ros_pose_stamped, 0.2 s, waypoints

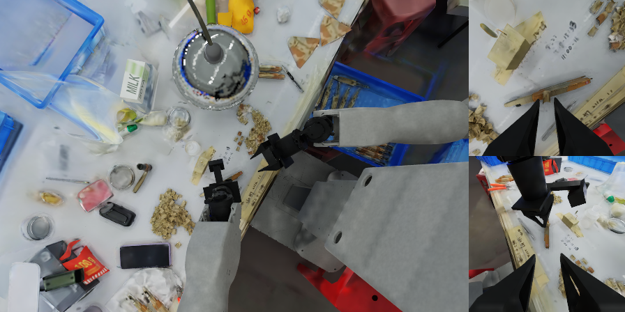R 318 -14 96, 43 70 -57, 86 -51 1, 42. L 377 106 35, 14 -16 -98, -76 -65 0, 25. Camera 358 54 868, 4 -7 -100, -87 -49 0
right_pose: {position: {x: 0.3177, y: -0.0138, z: 0.0962}, orientation: {x: -0.769, y: -0.439, z: -0.406, w: 0.226}}
right_gripper: {position: 0.0420}
left_pose: {position: {x: 0.3766, y: 0.1058, z: 0.0354}, orientation: {x: 0.904, y: -0.414, z: 0.100, w: 0.045}}
left_gripper: {position: 0.0250}

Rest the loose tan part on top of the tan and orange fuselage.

right_pose: {position: {x: 0.3177, y: -0.0138, z: 0.0961}, orientation: {x: -0.769, y: -0.439, z: -0.406, w: 0.226}}
right_gripper: {position: 0.0428}
left_pose: {position: {x: 0.3766, y: 0.1062, z: 0.0506}, orientation: {x: 0.904, y: -0.414, z: 0.100, w: 0.045}}
left_gripper: {position: 0.0271}
